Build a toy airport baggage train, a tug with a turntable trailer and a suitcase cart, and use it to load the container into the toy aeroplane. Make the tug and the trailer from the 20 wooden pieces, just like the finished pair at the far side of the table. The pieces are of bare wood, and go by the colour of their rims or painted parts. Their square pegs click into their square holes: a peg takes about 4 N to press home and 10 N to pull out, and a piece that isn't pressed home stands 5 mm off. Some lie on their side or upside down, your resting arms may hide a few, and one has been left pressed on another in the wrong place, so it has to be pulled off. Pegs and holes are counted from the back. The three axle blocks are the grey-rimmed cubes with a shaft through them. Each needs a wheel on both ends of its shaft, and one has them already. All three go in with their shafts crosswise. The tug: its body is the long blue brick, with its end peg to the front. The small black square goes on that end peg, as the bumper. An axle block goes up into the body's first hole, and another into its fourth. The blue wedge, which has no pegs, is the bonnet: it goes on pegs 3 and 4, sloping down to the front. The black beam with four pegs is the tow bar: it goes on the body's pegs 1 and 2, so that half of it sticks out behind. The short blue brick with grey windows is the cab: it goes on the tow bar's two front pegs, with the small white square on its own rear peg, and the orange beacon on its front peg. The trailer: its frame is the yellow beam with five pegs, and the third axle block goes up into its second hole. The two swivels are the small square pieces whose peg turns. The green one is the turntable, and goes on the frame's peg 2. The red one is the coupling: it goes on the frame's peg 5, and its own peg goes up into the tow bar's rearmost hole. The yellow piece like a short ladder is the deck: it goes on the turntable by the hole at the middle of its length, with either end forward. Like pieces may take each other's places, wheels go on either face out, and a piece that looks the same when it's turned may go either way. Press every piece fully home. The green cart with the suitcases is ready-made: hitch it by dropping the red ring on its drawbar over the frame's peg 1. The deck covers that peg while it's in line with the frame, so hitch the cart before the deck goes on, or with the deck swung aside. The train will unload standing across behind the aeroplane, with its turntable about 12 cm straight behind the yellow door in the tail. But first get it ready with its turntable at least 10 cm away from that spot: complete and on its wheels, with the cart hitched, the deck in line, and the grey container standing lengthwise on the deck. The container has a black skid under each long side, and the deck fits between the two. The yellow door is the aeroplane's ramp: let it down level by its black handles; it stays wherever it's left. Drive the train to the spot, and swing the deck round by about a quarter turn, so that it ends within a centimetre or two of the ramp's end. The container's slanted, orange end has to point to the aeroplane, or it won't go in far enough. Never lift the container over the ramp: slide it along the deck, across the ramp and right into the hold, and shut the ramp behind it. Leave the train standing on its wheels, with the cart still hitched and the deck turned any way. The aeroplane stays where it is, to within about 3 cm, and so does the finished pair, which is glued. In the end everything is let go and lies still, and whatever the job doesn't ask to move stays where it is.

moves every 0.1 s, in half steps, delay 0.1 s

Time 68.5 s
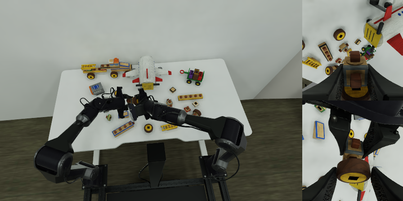C561 R482695360457566561480427565051 L472699363555564554494439579031

hold
R502500499
hold
R500502500
R496504501
R494504502
R491506504
R493502504
R497500502
hold
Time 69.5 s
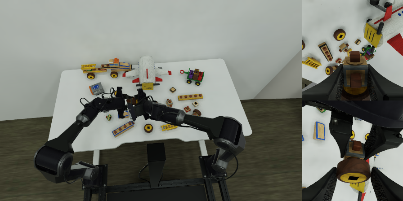C561 R481696360457567561479427565051 L472699363555564554494439579031

hold
R494504502 L503494498501502497490
R488508501498500501490 L509492496
R490508499 L509492496
R489510498 L513490494501504497490
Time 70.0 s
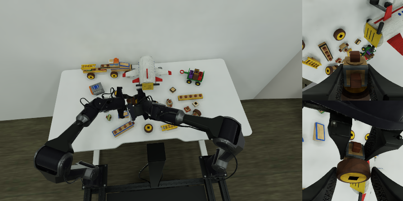C561 R481697360457567561480427565051 L472699363555564554494439579031

R485514496500496500490 L516486492501506497490
R485514496 L518486491501506497490
R482516495 L521484488502506496490
R479518494499494498490 L524480486502508496490
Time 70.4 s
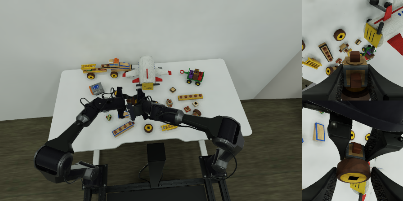C561 R480697360457567561480427566051 L472699363555564553495439579031

R479518494499494498490 L523478487502508496490
R482516495499494498490 L523478487501506494490
R484514494 L523478487501506494490
R484514494 L526478488503508493490
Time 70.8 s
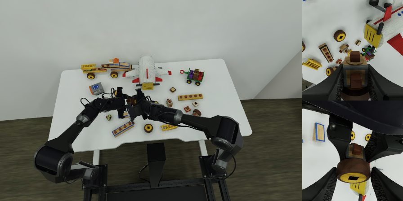C561 R480698360457567561479427565051 L472700363554565554495438579031

R484514494 L524478486503508493490
R486514493 L524478486501508494490
R486514493 L526478485501508494490
R486514493 L526478485500508493490
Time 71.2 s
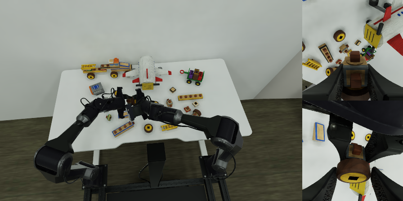C561 R480698360457567561479427565051 L472700363554564554495438578031

R486514493 L524478486501508494490
R496504498500498500490 L511488495499502496490
R508494504501502502490 L499500506498498497490
R508494504501500502514 L493490529507496500490
R507498503500500500514 L485480553517492503490
R513482484500500500511 L457476543519492511490
R525468469 L432476524515494516490
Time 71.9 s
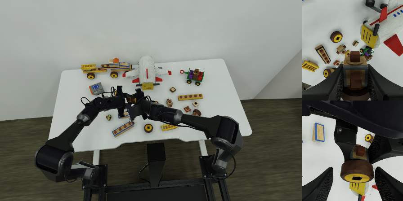C561 R479696360456566561479427564063 L470699367552563557495435576031

R530472466 L430478510513494516490
R532500479491506494500 L436492483503504519490
R533530495483512489500 L439508459492510524490
R531542503481514486500 L445520450487512523490
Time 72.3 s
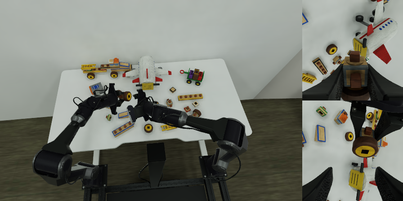C561 R482693356456567560480427566063 L460696367545564562499431573031

R533560507475518483507 L445514486495514529490
R533576507470520479507 L448504523505518533490
R528564506475516483500 L462496530509516528490
R529568500472516483500 L454492525511508524490
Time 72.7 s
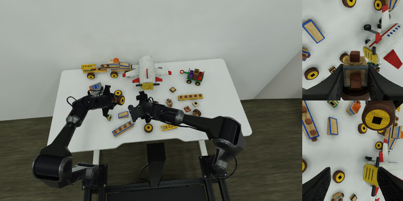C561 R486703355468579552480441578069 L451698366538572558517433572031

R529574497469518482500 L443488516512500521490
R527562497473516484500 L450488511510500515490
R529568490470516484500 L469488508508500509490
R529572486466516482500 L487488506506502506490
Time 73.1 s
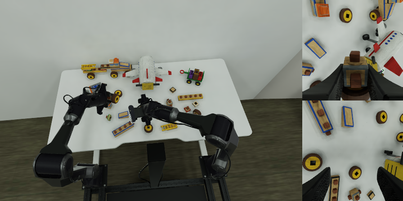C561 R488712354477587543483453587069 L445698368533573560522432570031

R526558488473512484500 L495488503
R527562482470512484500 L495488503
R529568478466514484500 L497488502
R525554483472510487500 L497488502
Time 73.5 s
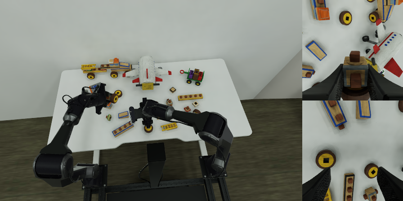C561 R491722351487595530486469594069 L444698368532573560523432570031

R524554479472510487500 L498490504
R522550478472510487500 L498494504
R522550478472510487500
R519536482479508490500
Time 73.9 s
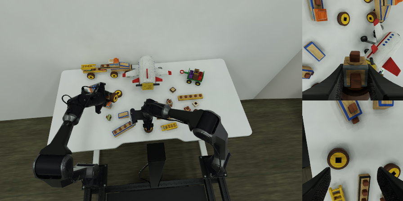C561 R493731348493599516490484598069 L444696368532572562524431568031

R517530486483506492500
R515526490486504493500
R513526491486504493500
R514524493488504493500
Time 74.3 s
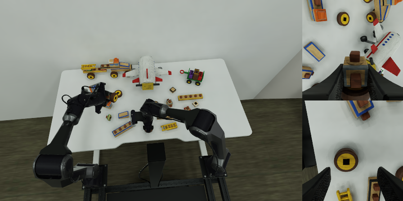C561 R493736345497600508492492599069 L444696368532572562524431568031

R514520493488504493500
R514518493489504495500
R514520493489504495500
R514518493489504495500
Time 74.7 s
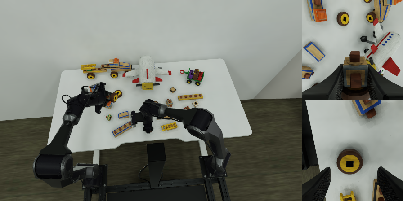C561 R494739344498600503494497600069 L444696368532572562524431568031

R514514496491502494500
R514508496494500494500
R513504498495500496500
R512502499
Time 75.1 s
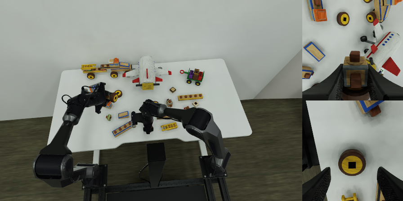C561 R494740344499600501495499600069 L444696368532572562524431568031

R512502499
R512502499
R511502498
R506502498
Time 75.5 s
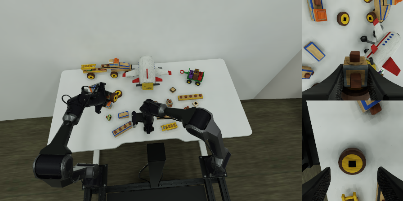C561 R495740344500600500495500600069 L444696368532572562524431568031

R504502499
R503502498
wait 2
R499518496
R496530493
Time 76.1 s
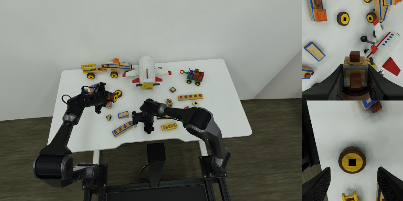C561 R495741344500600499495501600069 L444696368532572562524431568031

R493538493500502500500
R491528494
R491524497
R491520497
